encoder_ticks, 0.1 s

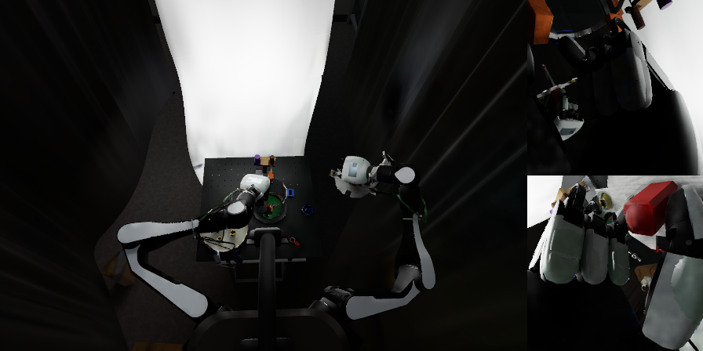R joints 34 -37 77 -154 78 27, 451 -340 216, -1 0 -100, -49 -87 1, 27, tips 40 97 68, 43 48 76, 23 76 1, 39 72 -12, 53 71 -25. L joints -2 -66 32 63 62 -23, 372 -1 195, -10 -65 -75, 99 -16 1, 27, tips 34 -99 75, 36 -50 82, 15 -76 10, 31 -76 -4, 44 -76 -15. Camera -127 35 1157, 54 -3 -84, -4 -100 1
2436,1623,2928,297,2937,2350,27,40,97,68,43,48,76,23,76,1,39,72,-12,53,71,-25,2025,1302,2415,2770,2753,1781,27,34,-99,75,36,-50,82,15,-76,10,31,-76,-4,44,-76,-15

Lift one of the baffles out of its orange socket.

2436,1623,2928,297,2937,2350,0,40,97,68,43,48,76,23,76,1,39,72,-12,53,71,-25,2005,1302,2416,2760,2760,1790,33,34,-99,75,36,-51,82,15,-76,10,31,-76,-4,44,-76,-15
